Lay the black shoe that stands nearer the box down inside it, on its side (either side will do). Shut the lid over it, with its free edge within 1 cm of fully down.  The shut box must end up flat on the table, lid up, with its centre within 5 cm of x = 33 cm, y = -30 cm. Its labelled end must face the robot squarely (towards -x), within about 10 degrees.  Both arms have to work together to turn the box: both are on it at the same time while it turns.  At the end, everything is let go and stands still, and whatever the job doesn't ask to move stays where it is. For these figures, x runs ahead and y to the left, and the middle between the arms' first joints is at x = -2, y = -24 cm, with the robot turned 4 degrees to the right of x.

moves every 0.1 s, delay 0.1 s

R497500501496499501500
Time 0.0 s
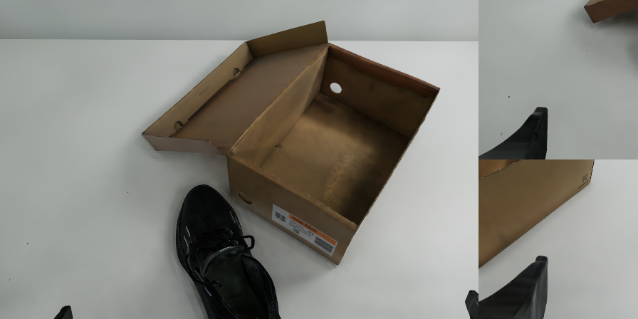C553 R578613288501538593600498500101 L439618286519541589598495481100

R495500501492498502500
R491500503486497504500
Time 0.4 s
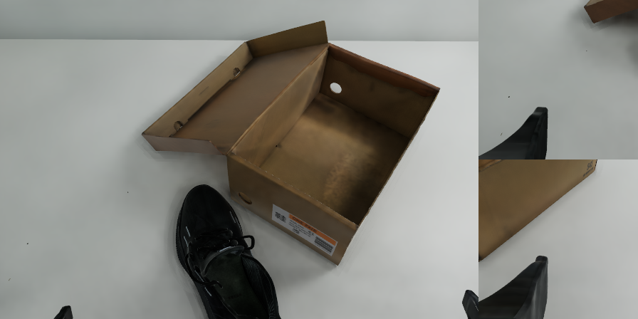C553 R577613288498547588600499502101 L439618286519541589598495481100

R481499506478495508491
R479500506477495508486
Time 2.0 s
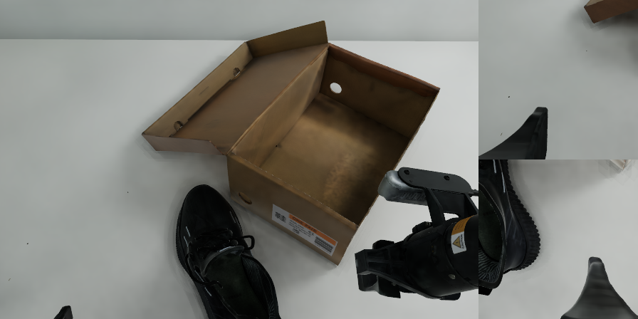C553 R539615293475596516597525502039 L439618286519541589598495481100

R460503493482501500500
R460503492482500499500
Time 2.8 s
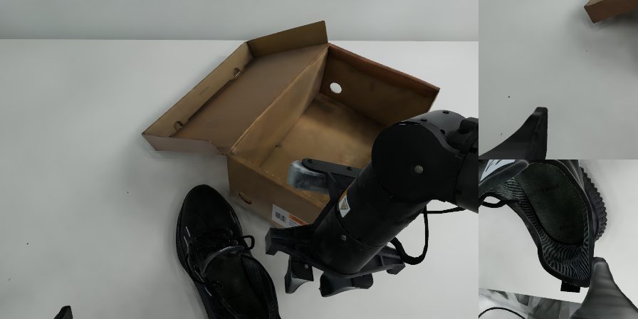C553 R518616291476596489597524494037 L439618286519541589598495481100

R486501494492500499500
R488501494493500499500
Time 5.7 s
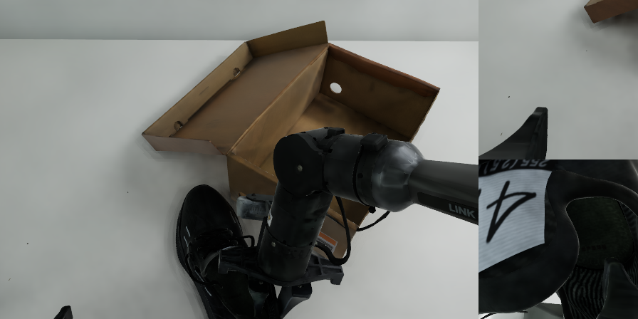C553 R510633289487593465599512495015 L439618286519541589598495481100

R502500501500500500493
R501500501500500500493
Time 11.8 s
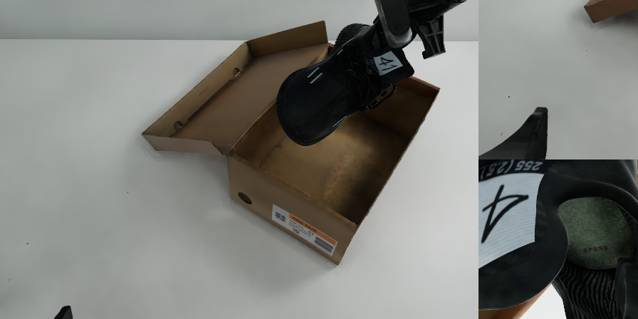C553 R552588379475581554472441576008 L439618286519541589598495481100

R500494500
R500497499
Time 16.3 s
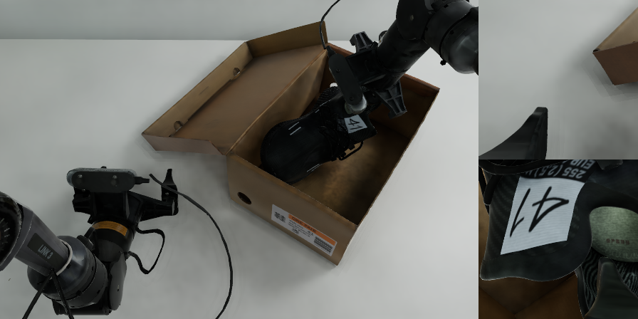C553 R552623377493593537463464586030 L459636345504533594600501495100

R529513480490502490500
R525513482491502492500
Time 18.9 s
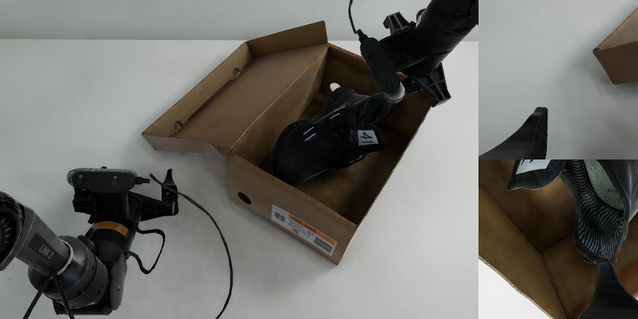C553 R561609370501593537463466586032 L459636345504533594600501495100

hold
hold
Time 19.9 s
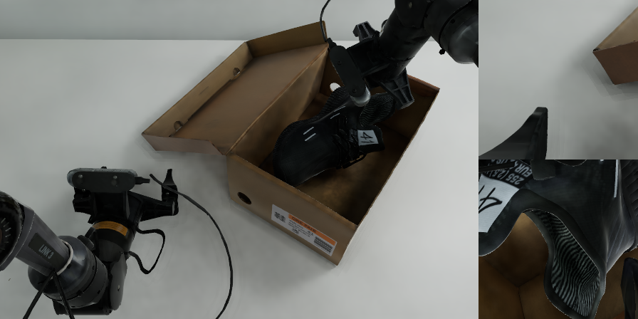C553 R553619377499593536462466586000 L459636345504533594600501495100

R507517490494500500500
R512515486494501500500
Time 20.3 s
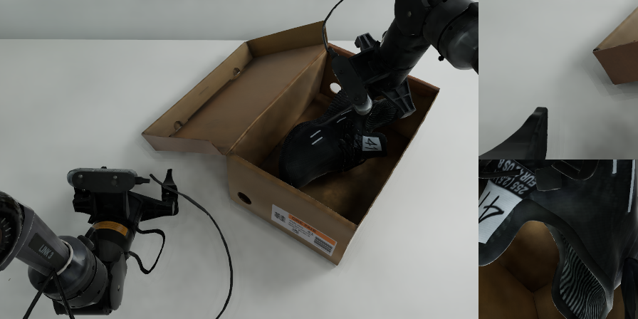C553 R556622374501595532462471588000 L459636345504533594600501495100

R499495497500499502500
R499483497503500502500
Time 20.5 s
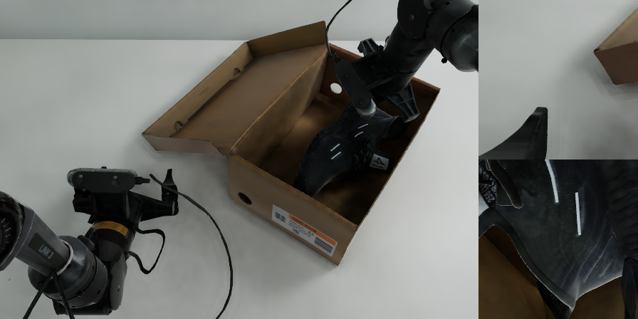C553 R557623373501595530462472588000 L459636345504533594600501495100

R499462497507500503500
R499447496510499504500
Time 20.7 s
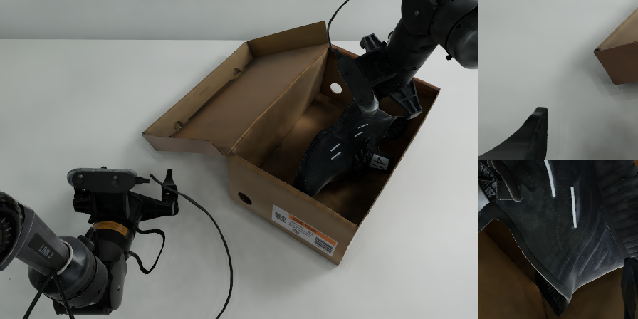C553 R557620373500595532462470588000 L459636345504533594600501495100

R499460498508499503500
R499481498504500502500
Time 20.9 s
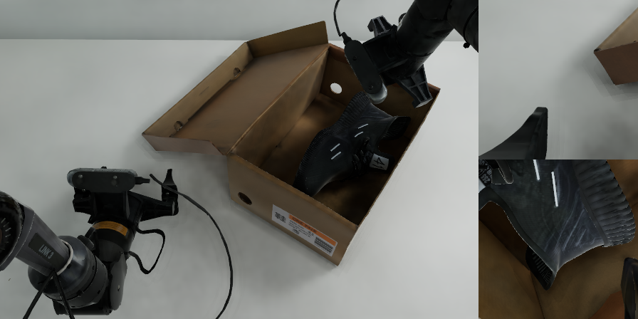C553 R557610373499592538462464585000 L459636345504533594600501495100

R498499498
R497506498
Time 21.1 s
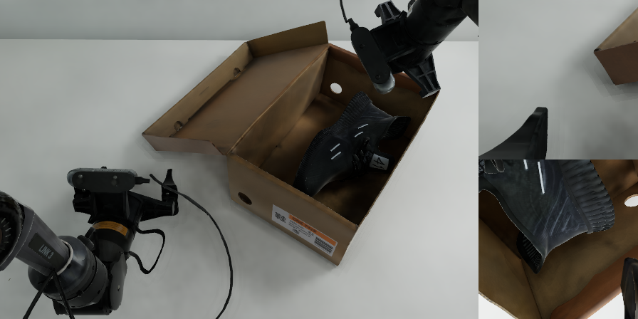C553 R557606373499591541462462584000 L459636345504533594600501495100

R497505499
R497504499
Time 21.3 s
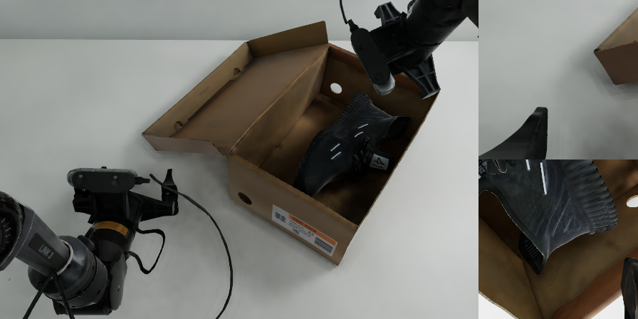C553 R557607372499591541462462584000 L459636345504533594600501495100

R497503500
R498503500
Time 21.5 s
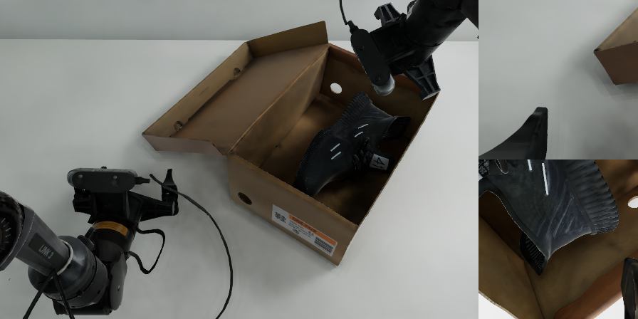C553 R557607372499592540462462585000 L459636345504533594600501495100

R498502500
R498501501
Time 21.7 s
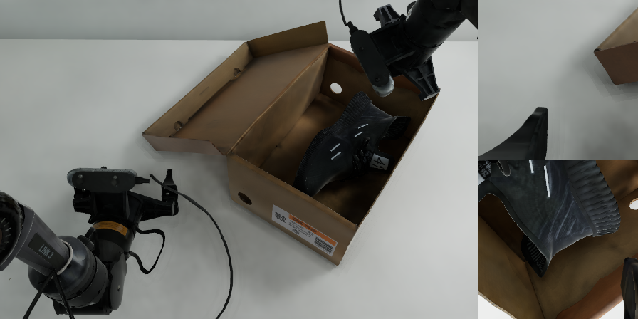C553 R557608372498592540463463585000 L459636345504533594600501495100

hold
hold
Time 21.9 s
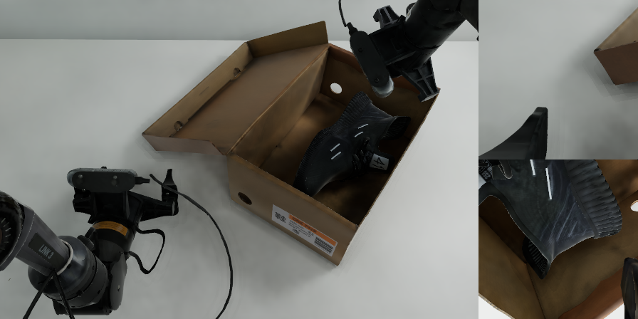C553 R557608372498592540463463585000 L459636345504533594600501495100

hold
hold
hold
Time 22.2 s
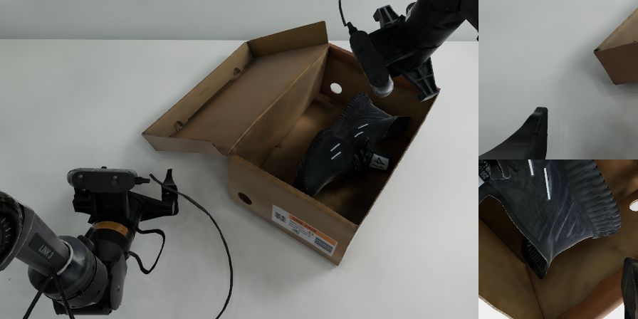C553 R557608372498592540463462585000 L459636345504533594600501495100

hold
R499498501500502503500 L503503503
R499496501500505506500 L506505507501500500500
R499492502501509511500 L510507517503501499500
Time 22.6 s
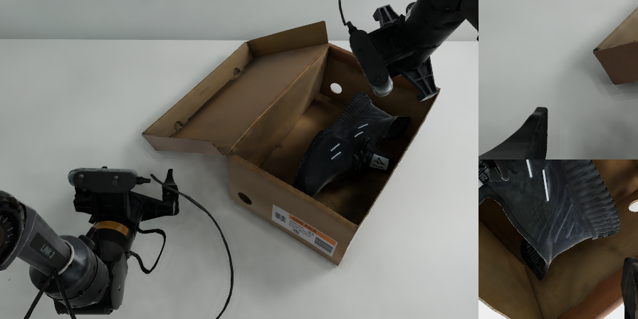C553 R556608372497592540464462585000 L460637346504533594600501495100

R501489502502513514500 L512508526504502499500
R502485503502516516500 L514505532505503499500
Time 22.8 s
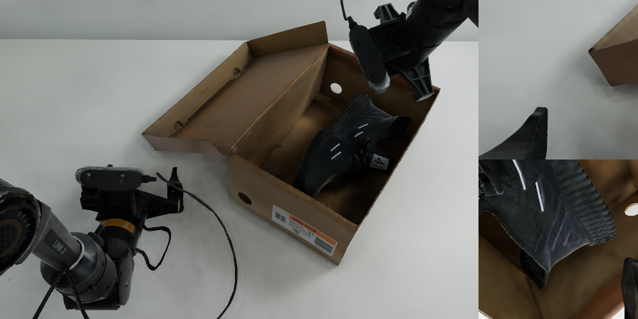C553 R555607372494591540471460587000 L462638349505532595600501495100

R502483502502517517500 L515501534506504499500
R501482502502517518500 L507492529507504499500
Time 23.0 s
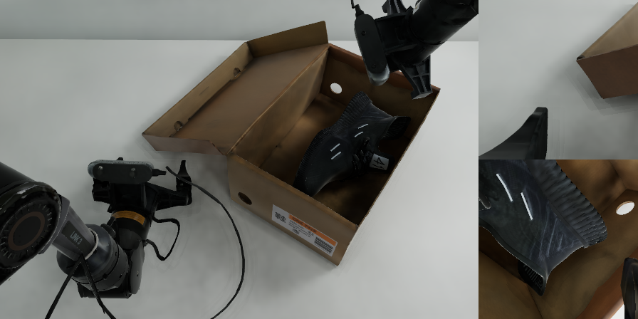C553 R555605373489590542482457588000 L465639354507529596600500493100

R501482502502517518500 L500486523506504500500
R501482502502517518500 L493480518506503500500
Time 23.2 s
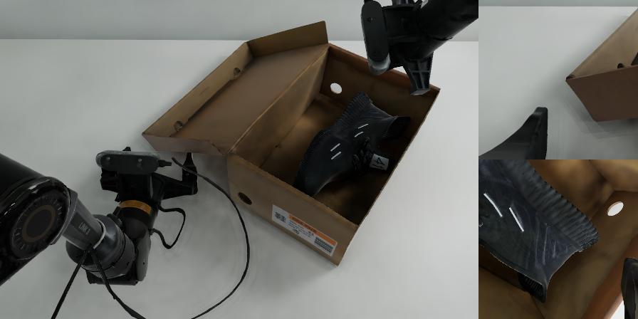C553 R555603374485588544495454589000 L466638359509525596600499491100

R501482502502517518500 L490477516506503501500
R501482503502517518500 L489468514508504500500
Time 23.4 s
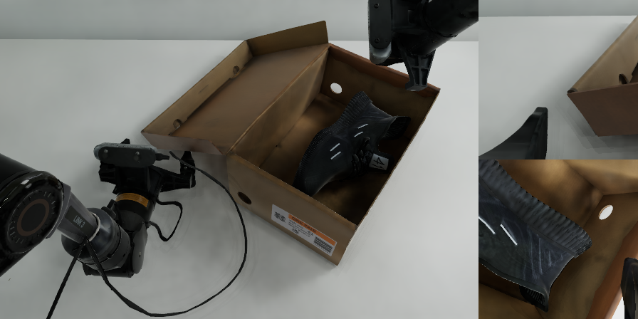C553 R555600374480586547507454588000 L466637361511523597599500489100

R501482503502517518500 L489459513509504500500
R502482503501517518500 L492452511510506499500
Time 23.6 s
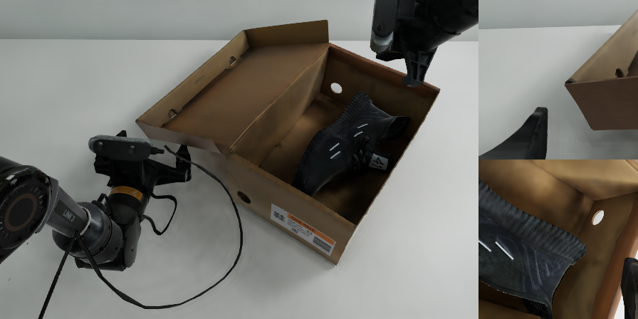C553 R554598375477584550520454587000 L464633363513519597599501487100

R502482503501517518500 L495448509509507499500
R503486502501512512500 L498461506506505498500
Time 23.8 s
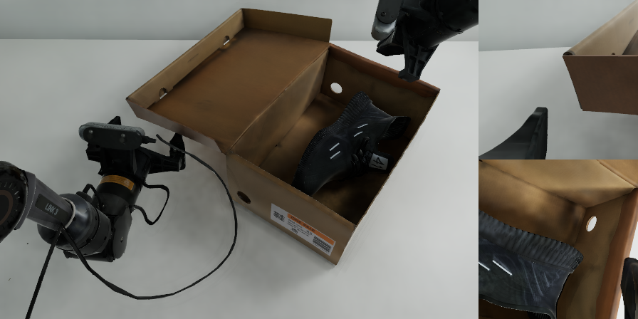C553 R554596375473581553533456584000 L463626365515514598599502484100

R502486502501512512500 L501462503504506498500
R502485502501513513500 L503459502504507498500
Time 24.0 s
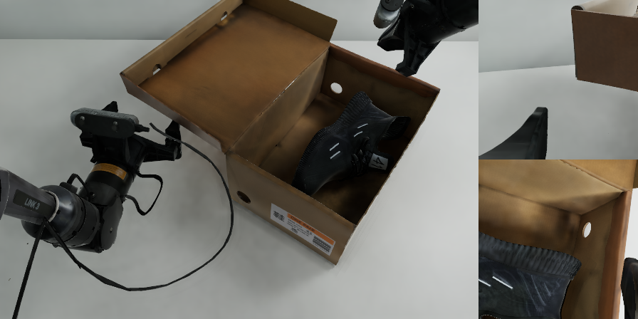C553 R554594376471579555542459581000 L463620366519511598598502481100

R503487501501511511500 L503465501503505498500
R503485502502512512500 L507462499501506498500
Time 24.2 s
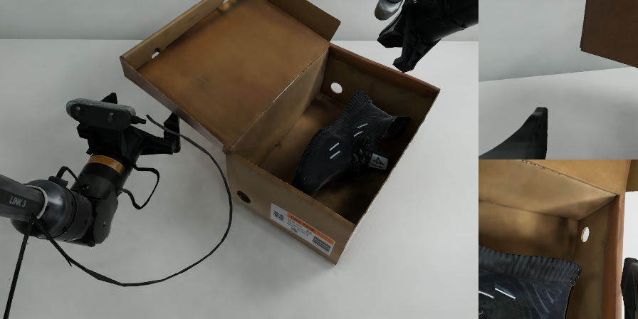C553 R554592376470577557549461578000 L464615366522510597597502478100

R503484503502513514500 L511460496499507499500
R503487502501511511500 L509467497499506499500
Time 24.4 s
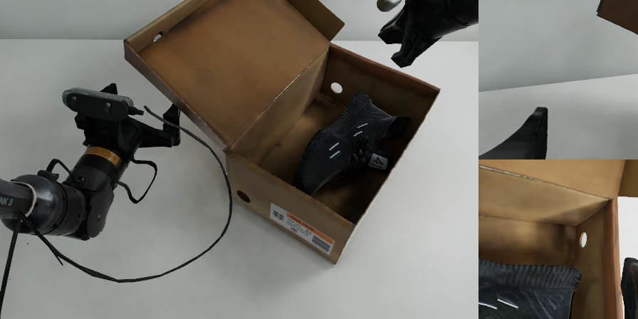C553 R554590377469574559556464575000 L465610365525510596597502475100

R503486502501512512500 L514466494498507500500
R503484502502513514500 L517466491495507501500
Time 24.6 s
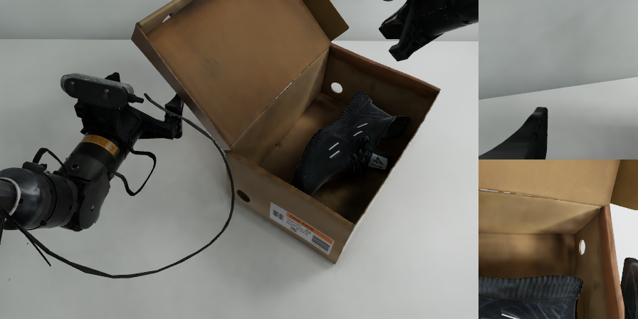C553 R553589377468572562563468570000 L467605365528511595596502471100

R504487502502510511500 L513473492495505501500
R504485503502511512500 L519475490494506501500
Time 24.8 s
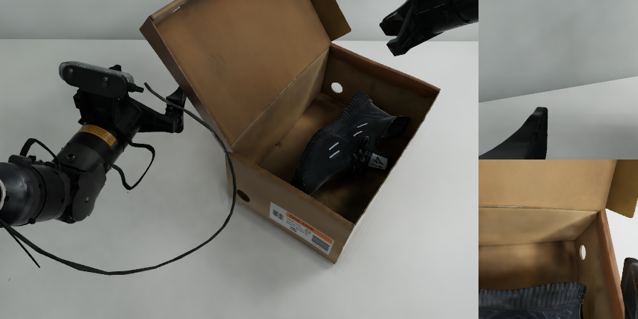C553 R553587378467569564570472566000 L468601364531513594595502469100

R504484503501513514500 L524478487492507501500
R504482503501516517500 L529480483490508502500
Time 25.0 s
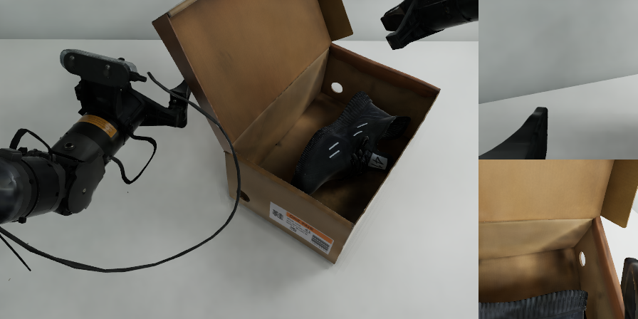C553 R553585378466567566575476562000 L471598362533517593594502466100

R504481503502517518500 L532482481489509503500
R505480504502517519500 L532487480488509504500
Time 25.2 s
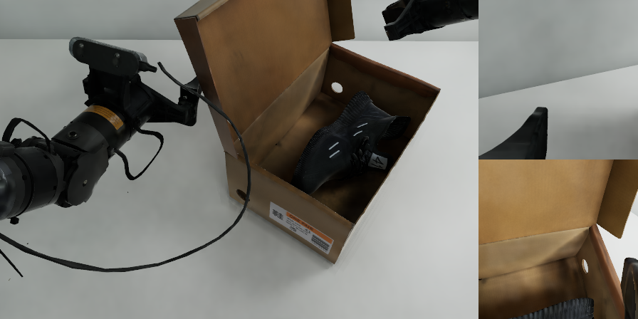C553 R553583379466564569582484555000 L476594360537522590592501462100

R504481504502516519500 L531492479487508505500
R503486502502511513500 L520496485491505504500
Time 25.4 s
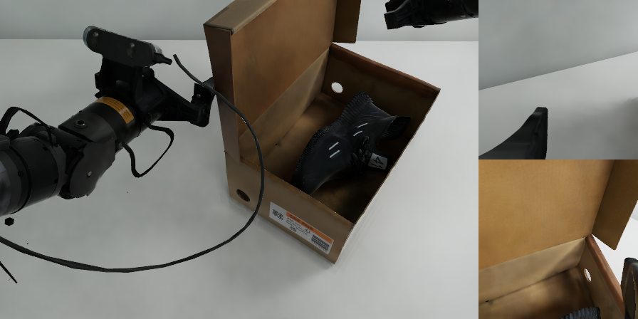C553 R554581380467560573588492547000 L481593357541528587590501457100

R503491500502506506500 L509497491495502502500
R504497497501502501500 L501498497
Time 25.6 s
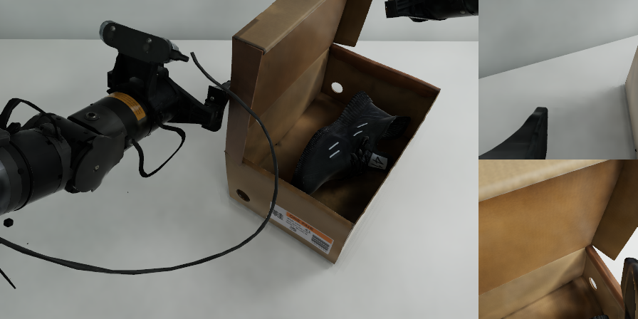C553 R554579380467557576591499541000 L485592354543533584589501454100

R506500495500501499500 L499496498
R514511489497500498500 L502497500498500501500
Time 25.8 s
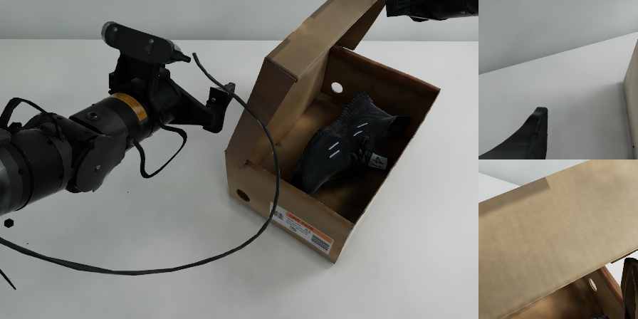C553 R554579380467556576592499540000 L485593354543534583589500454100

R523519484495500497500 L505498501496501502500
R521516487496500497500 L504499501496501502500
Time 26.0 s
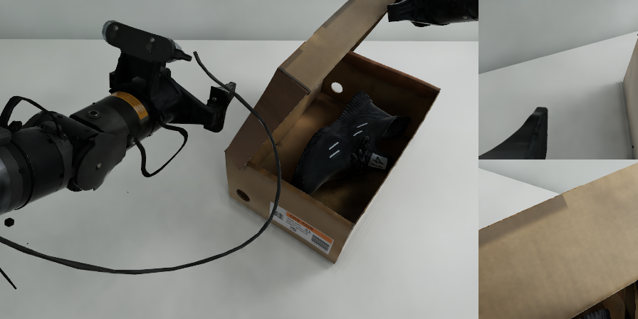C553 R556581379468558575592500539000 L486592354543535583589500454100

R521521485495499496500 L507502501495501503500
R520525483494499496500 L510506502493502504500
